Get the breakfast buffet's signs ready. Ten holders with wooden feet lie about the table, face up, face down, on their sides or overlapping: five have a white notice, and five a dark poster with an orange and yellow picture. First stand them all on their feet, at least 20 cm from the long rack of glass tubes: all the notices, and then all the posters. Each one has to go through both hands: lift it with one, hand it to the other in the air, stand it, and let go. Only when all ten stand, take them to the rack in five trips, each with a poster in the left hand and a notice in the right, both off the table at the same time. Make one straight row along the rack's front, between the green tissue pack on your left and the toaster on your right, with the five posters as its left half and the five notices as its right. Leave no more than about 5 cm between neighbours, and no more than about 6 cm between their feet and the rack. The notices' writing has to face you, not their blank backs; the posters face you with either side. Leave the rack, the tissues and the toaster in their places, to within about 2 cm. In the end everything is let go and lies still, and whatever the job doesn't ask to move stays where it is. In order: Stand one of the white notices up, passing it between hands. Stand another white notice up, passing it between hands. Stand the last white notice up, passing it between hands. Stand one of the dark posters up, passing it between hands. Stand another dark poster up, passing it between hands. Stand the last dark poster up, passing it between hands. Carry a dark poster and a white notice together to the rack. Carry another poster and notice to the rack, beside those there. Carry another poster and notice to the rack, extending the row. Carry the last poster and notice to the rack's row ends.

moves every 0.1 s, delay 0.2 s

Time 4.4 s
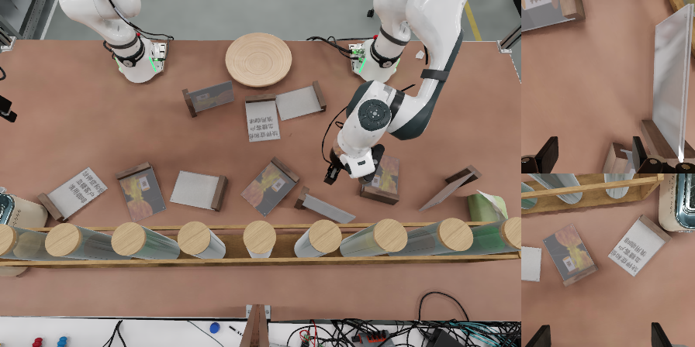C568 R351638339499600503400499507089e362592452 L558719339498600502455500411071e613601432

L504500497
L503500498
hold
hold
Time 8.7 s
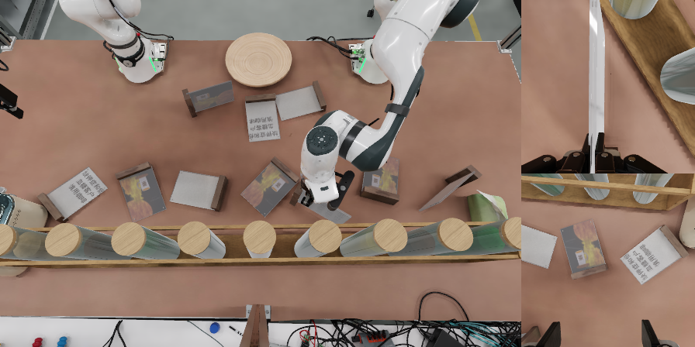C568 R355639340506600501401506485075e362591456 L542726319511599489446497416007e600617417

R517500517494484490500 L492451524491515498493
R517500517494483490500 L491450526490516498493
R517500517494483490500 L491453524490515498493
R518500518494483490500 L489453527490515498493
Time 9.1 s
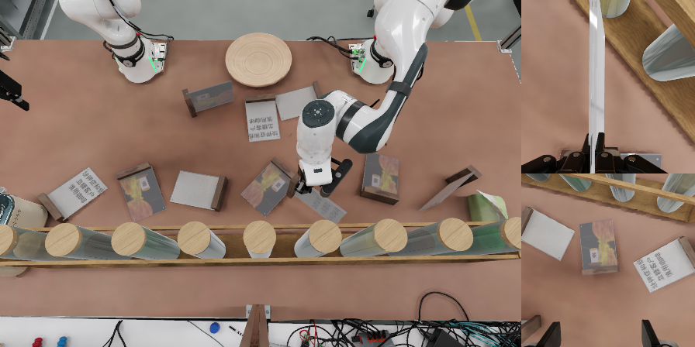C568 R358639343514599499406513469075e361590460 L537716323509598481434492425007e602610424

R520499518494483490500 L488453529490515498493
R520499518494483490500 L487455528490515498493
R521499519493483490500 L485455530489516499493
R522499520493483490500 L484456530489516499493
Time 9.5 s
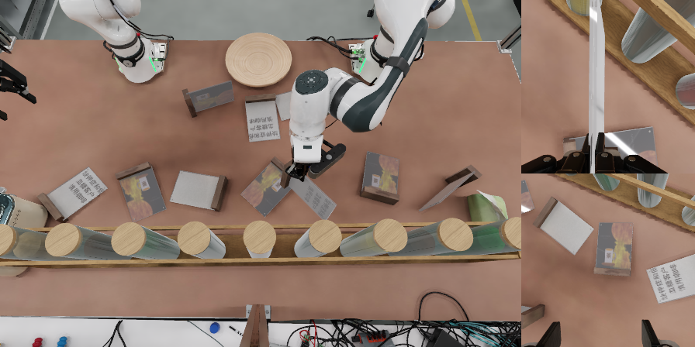C568 R361640347521598499414518453075e361590464 L530706330506596472423487438007e603604432

R522499520493483490500 L485458530489515499493
R523499521493483489500 L484460532489515498493
R524499521493483489500 L483461532489516499493
R523499521494483490500 L483462532490515499493
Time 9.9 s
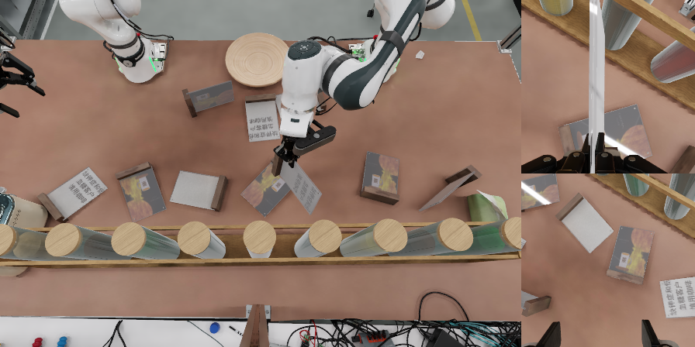C568 R366641351528596500424522438075e360589467 L522698338501593464414482453007e605599439

R524499523494483490500 L482463532490515499493
R526499524494483489500 L482464532489515499493
R526498525494483489500 L481465531489515499493
R527498527494483489500 L480467532489515499493
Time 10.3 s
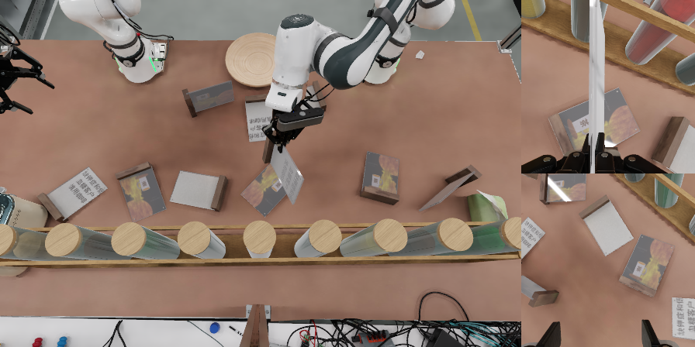C568 R371642355535594501438524426075e360589471 L513691347494590457407480469007e606596446

R527498528494482489500 L480468533489516499493
R527498529495483490500 L480469532489515499493
R527498530495483489500 L480469532489515500493
R528497531495482489500 L479470532489515500493
